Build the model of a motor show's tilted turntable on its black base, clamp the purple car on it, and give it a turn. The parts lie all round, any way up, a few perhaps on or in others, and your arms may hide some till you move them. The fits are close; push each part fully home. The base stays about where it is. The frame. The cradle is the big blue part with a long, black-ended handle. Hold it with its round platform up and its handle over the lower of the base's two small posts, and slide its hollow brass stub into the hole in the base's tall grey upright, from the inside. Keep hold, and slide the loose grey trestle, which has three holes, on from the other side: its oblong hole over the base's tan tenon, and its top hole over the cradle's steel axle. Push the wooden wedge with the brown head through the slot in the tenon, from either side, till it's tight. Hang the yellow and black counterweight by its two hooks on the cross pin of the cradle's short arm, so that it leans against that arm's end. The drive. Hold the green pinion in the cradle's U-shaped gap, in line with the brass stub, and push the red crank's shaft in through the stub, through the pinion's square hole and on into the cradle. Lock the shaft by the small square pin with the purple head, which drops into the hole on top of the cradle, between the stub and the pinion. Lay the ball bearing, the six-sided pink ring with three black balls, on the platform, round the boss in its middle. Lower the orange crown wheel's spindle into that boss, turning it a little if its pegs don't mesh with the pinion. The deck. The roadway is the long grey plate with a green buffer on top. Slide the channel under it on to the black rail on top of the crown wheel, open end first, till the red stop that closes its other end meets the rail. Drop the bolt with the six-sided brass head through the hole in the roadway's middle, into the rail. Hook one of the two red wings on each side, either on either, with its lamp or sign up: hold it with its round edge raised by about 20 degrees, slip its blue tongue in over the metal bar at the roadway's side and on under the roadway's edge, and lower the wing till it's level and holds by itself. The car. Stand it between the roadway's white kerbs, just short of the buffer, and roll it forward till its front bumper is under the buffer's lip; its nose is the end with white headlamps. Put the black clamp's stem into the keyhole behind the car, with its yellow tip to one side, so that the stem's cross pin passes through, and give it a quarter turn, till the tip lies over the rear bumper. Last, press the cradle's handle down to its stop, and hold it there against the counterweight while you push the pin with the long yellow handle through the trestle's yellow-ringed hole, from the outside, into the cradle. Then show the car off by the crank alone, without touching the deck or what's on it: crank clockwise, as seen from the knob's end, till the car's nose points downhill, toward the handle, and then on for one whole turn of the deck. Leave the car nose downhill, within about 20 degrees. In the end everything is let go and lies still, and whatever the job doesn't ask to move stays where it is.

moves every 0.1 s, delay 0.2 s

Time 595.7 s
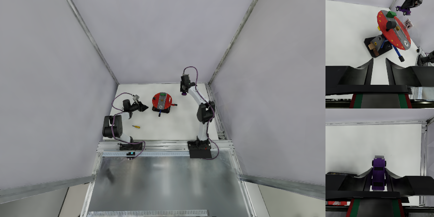C561 R550702415511573568599492492038 L457714376578526557561451438037

R479447507518507502490
R474446506518506502490
R475448504518507502490
R471448502518508502490
